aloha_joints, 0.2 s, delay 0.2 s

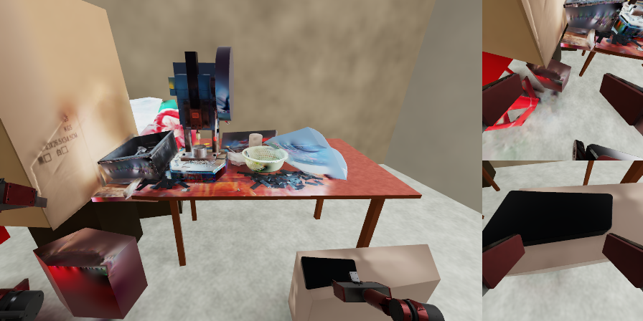R joints 111 -77 -86 -78 18 52 -9, 631 -416 -272, 74 1 -67, 1 -100 -1, 92. L joints -136 -73 93 -140 -10 138 -21, 520 569 174, 73 17 -66, 24 -97 1, 92. Torso joints 309. Base. Camera 80 1 505, 91 0 -41, 0 -100 1
[-2.372, -1.278, 1.620, -2.451, -0.177, 2.401, -0.361, 1.00, 1.940, -1.342, -1.503, -1.357, 0.315, 0.915, -0.157, 0.99, 0.309, 0.000, 0.000, 0.000]

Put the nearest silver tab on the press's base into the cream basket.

[-2.372, -1.278, 1.620, -2.451, -0.177, 2.401, -0.361, 0.99, 1.940, -1.342, -1.503, -1.357, 0.315, 0.915, -0.157, 0.99, 0.309, 0.019, -0.006, -0.038]
